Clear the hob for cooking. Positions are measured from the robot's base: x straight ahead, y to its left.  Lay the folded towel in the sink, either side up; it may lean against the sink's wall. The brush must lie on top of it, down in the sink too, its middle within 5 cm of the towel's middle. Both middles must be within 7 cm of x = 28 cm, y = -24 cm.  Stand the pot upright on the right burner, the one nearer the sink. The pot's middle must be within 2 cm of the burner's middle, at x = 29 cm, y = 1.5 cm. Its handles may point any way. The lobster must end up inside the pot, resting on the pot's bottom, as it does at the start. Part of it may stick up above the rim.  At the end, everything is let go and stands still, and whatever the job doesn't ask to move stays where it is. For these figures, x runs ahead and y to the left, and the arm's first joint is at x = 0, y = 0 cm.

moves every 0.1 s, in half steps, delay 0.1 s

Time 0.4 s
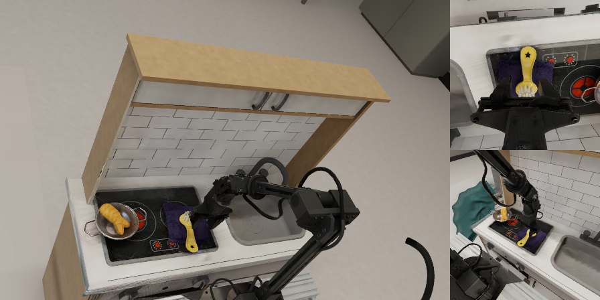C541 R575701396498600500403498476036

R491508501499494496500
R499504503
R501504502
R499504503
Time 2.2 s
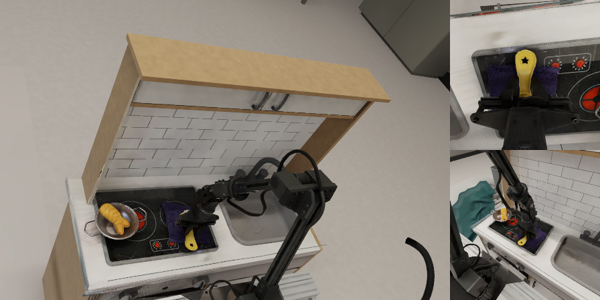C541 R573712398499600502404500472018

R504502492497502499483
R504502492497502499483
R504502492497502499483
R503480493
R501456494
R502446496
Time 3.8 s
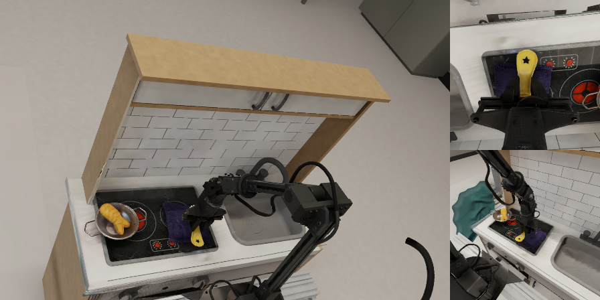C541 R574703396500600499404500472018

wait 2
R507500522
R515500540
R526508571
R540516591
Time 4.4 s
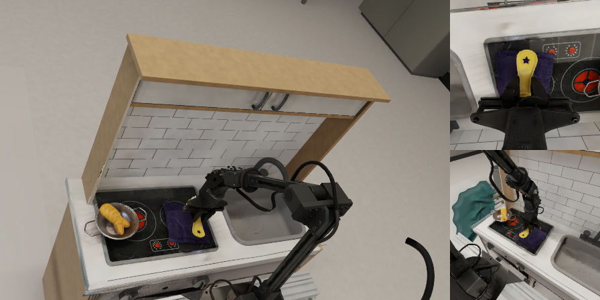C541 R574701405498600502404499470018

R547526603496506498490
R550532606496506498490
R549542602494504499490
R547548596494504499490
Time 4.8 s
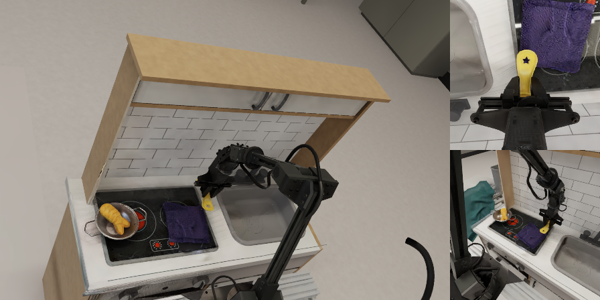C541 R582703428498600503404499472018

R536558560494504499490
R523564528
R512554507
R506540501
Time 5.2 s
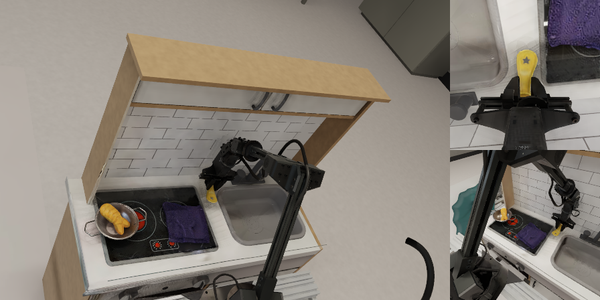C541 R586712436499600499404499473018

R504524499499500498517
R504516499499500498517
R503512501500500500513
R503510501
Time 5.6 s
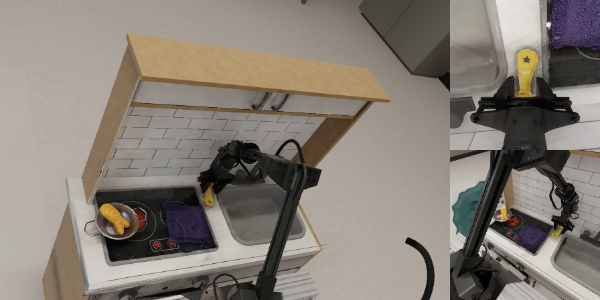C541 R586714436499600499404499473033

R504510499
R504512499
R503508498
R502506499
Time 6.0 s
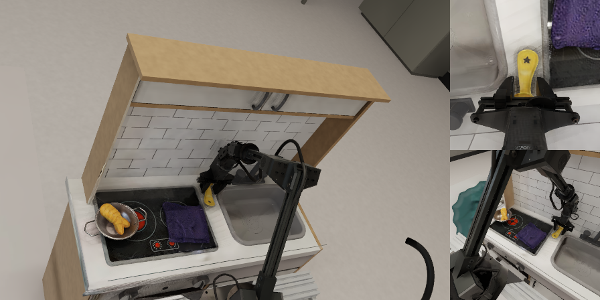C541 R586715436499600499404499474033

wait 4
R499480496
R499458491
R494456456500502500500
R488458421502504499500
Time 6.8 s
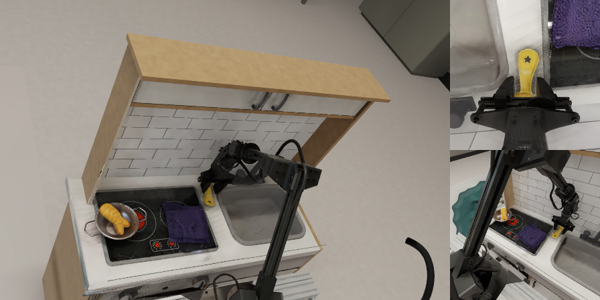C541 R586712433499600499404499474033

R482466394502506499500
R477468383503508501500
R476472403
R480476434503500501500
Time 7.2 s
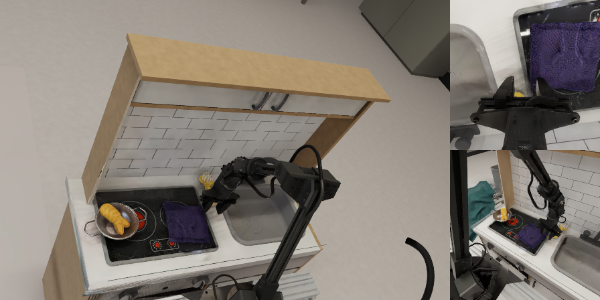C541 R585708411500600497402499479033

R488486467
R492492488
R493494497
R495494496
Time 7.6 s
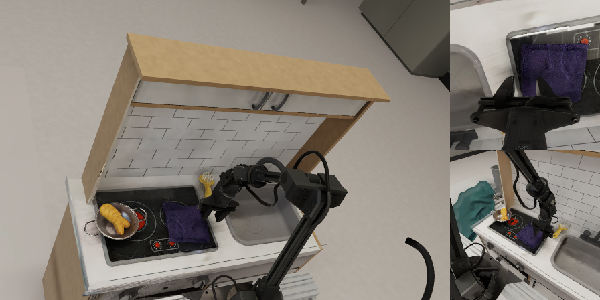C541 R584706408500600498402499479033

R495494496
R495496496
R496498498
hold
hold
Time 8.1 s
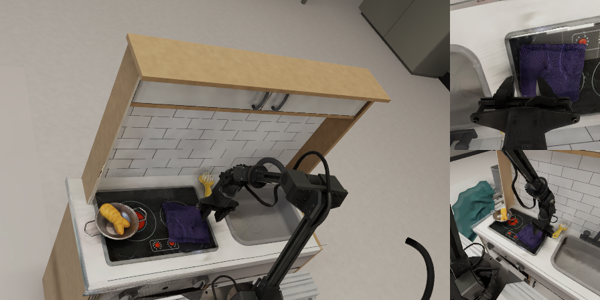C541 R583706408500600499402499479033

hold
R500516500
R500532500
R501538497
R500542493
R500534493
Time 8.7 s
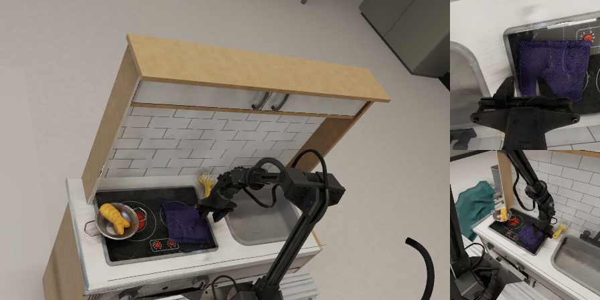C541 R583710409499600502402500479033

R501528494
R501518494497500499466
R501512494497500499466
R501508494497500499482
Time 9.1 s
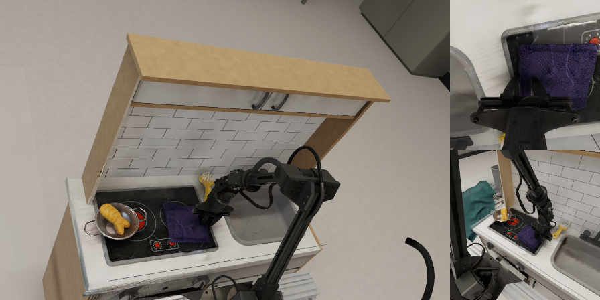C541 R583713409499600502402500479009

R501506497497500499492
R501508497497500499492
R502508496497500499492
R502486496497498499492
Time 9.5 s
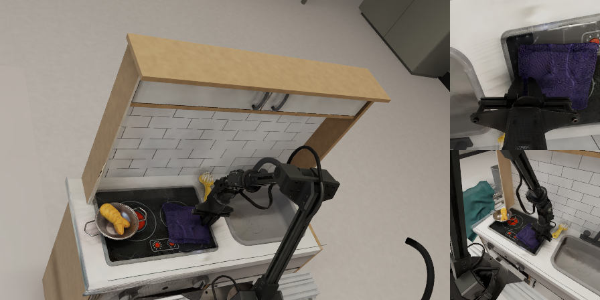C541 R583713408500600502402500479009

R503464498497494499492
R509456499500494500492
R517452503503494501492
R514468503
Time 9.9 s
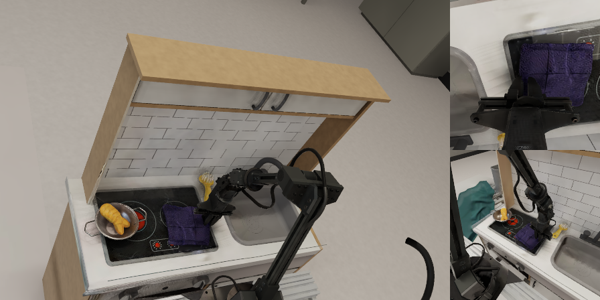C541 R583708407500600499403499475009

R508484504
R505492504
R505492504
R504494502
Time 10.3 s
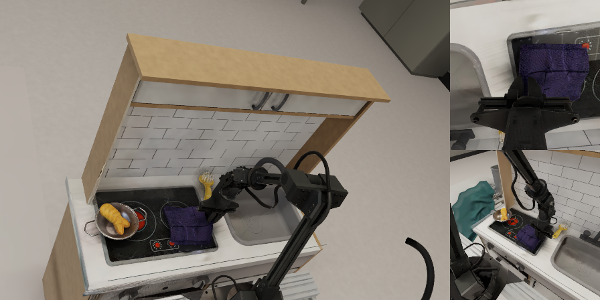C541 R584707407500600499403499475009

R504494502
R501496502
hold
hold
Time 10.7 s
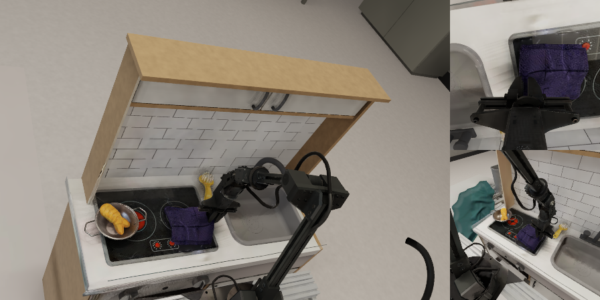C541 R585706407500600500403499476009

hold
R524492503500490500492
R545484506500480500492
R581486520503490501492
R606490532502498499492
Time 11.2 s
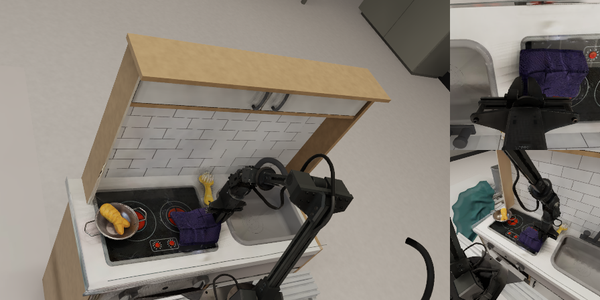C541 R592704408499600499407499463009

R617504542
R617520545500506500492
R607544541496506501492
R599556540496508501492
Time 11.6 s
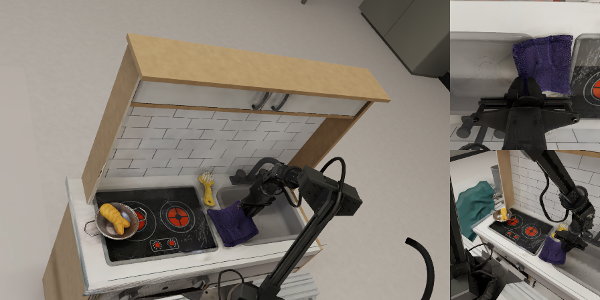C541 R614705419500600503407501463009

R580560533496506501492
R565560529
R553560529
R548562528
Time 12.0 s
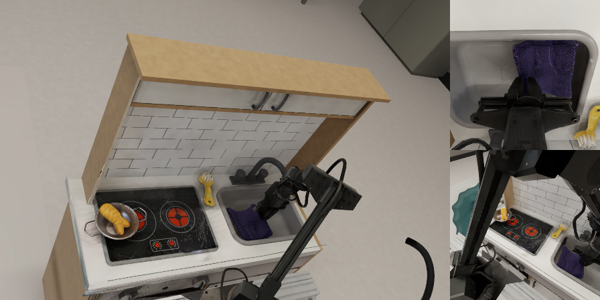C541 R627714426500600502406500465009

R542558523
R535552520
R520534508497500499516
R506520498497500499516
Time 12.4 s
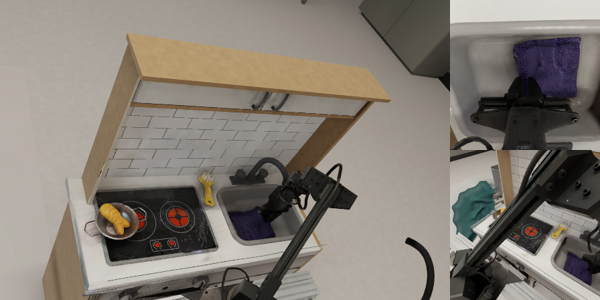C541 R634722431500600502406500466012

R501510497498498501511
R500508500
R500508500
R500508500
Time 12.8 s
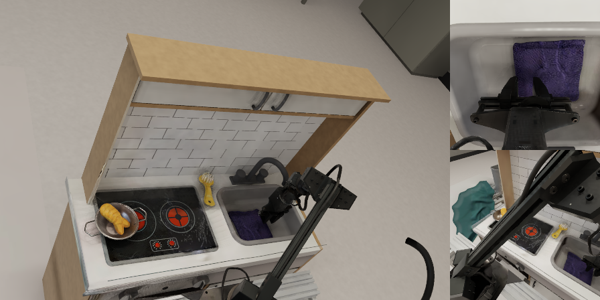C541 R634722431500600501407500464023

R499508498
R500504500
hold
hold
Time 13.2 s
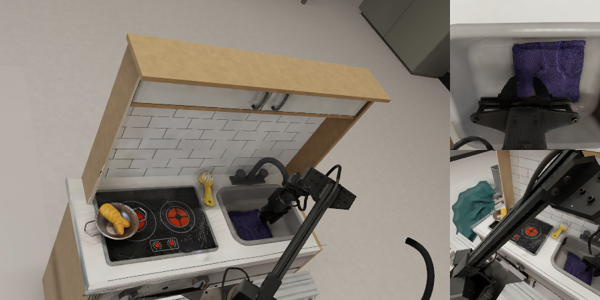C541 R634723430499600501407500464023

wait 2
R497480499
R494458499
R463440506500504500500
R434426513503508498500
R402426515503506498506
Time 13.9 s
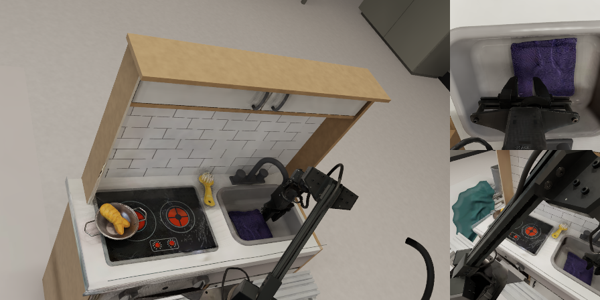C541 R630715430499600500404499471023

R374432517502502499506
R362450518502502499506
R359468515502504499500
R362488513500502500500
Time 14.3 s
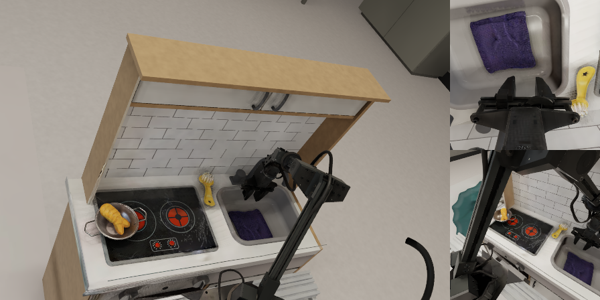C541 R607706434499600500402499480031

R368500511500500500500
R398502506
R424500505502496499500
R458504502
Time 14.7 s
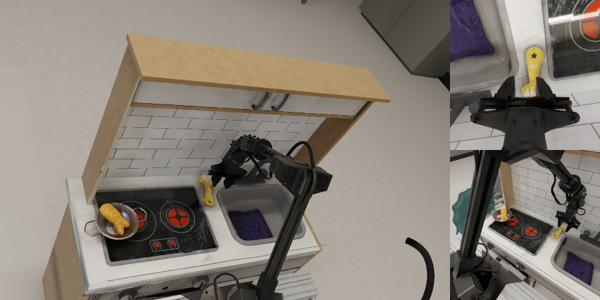C541 R587705436499600501402499482031

R483504499
R494500499
R496498498
R496498498
R494500499
hold
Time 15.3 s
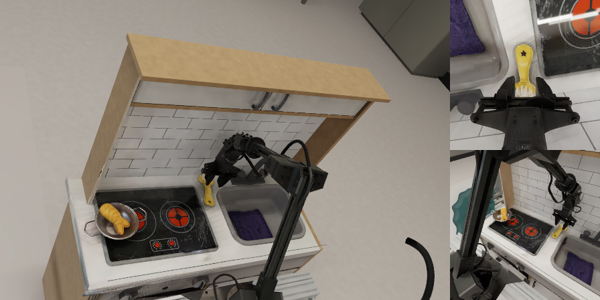C541 R585706436499600501402499481031

hold
hold
hold
R502518499
R501538497
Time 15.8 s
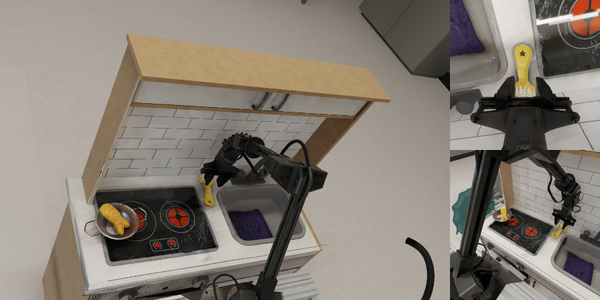C541 R585706435499600500402500481031

R501546494
R501544494
R501534494
R501528494
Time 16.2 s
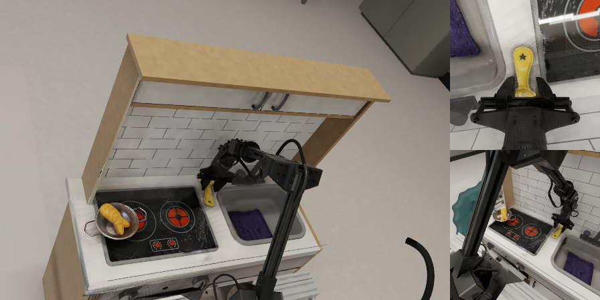C541 R585714436500600501402500481031

R502518496498502501469
R501510497498502501469
R501506497501500502481
R501506497501500502481
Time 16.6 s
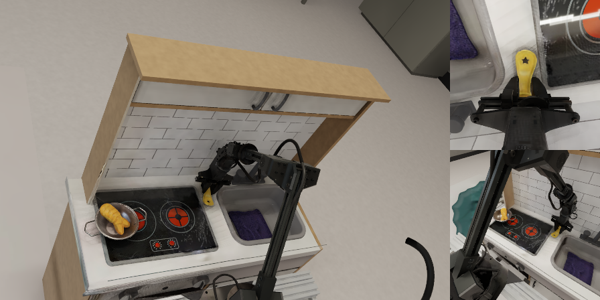C541 R585715436500600501402500481020

R501506497500500500481
R502482496
R501458497
R500446500
R499438503
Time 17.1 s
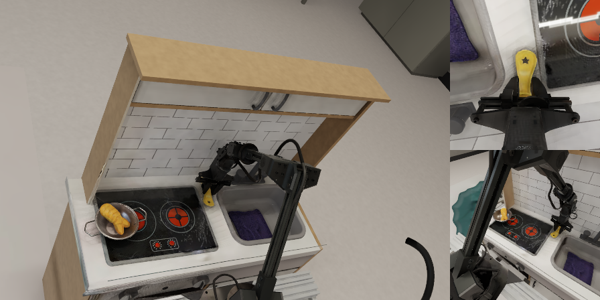C541 R585712434500600498402499481020

R501454504
R499476506
R501488504
R499488503
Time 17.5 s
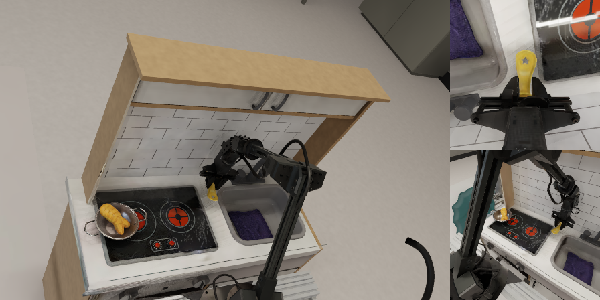C541 R585708434500600499402499481020

R501490502
R501490502
R501492502
R501494502
hold
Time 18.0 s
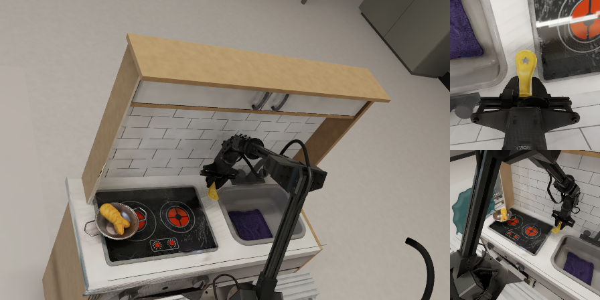C541 R585707435500600499402499481020

hold
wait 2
R521502496
R542504491
R578504487
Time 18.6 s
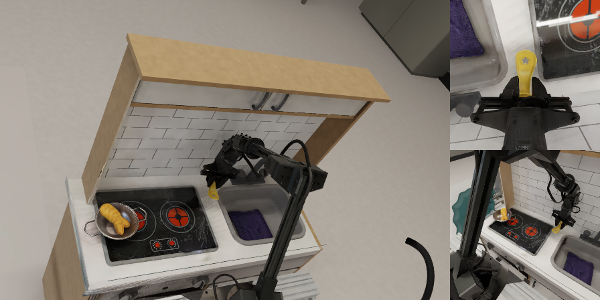C541 R587706434500600499402499479020

R612506480
R630506478501508502490
R633508476501508502490
R624516477502508499490
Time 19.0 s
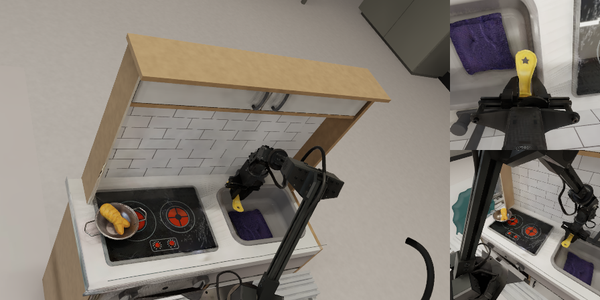C541 R609708430499600498403499478020

R613526478502508499490
R575554483500506500490
R547576488500506500490
R519586489
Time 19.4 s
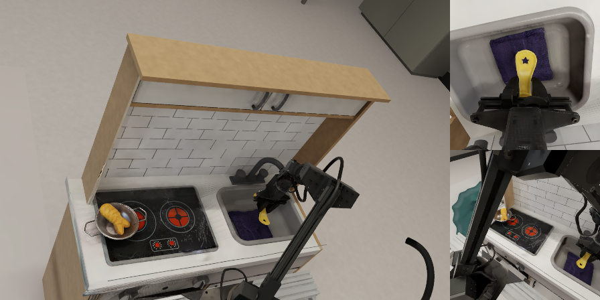C541 R625714428500600502402501482020

R506578491
R501558494
R499542496
R501524497498500501515
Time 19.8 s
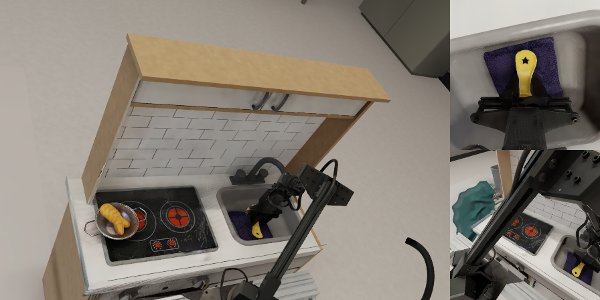C541 R625725426500600500402499482020

R501512502500500500515
R501508502500500500512
R501508502
R501508502
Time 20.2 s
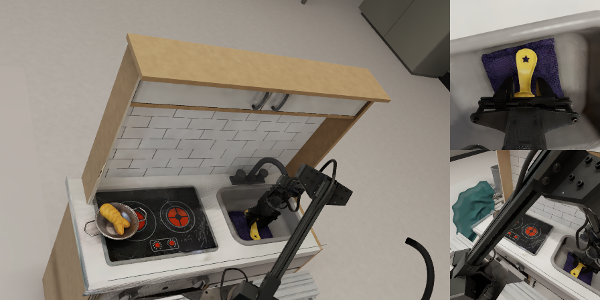C541 R625725426499600500402499482034

R501508502
R501506502
R500504500
hold
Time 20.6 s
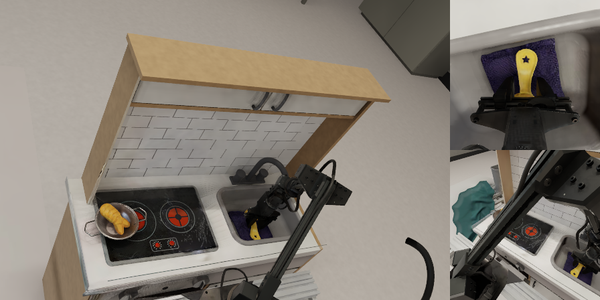C541 R625726426499600499402499482034

hold
R499478498
R496454498
R466430482505482497500
R438406472510464493500
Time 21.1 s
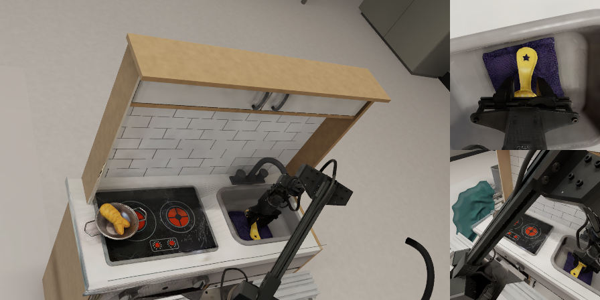C541 R625721425500600500402500480034

R413406460512454492500
R393414459513448491500
R382436449513448491500
R374456445513448491500
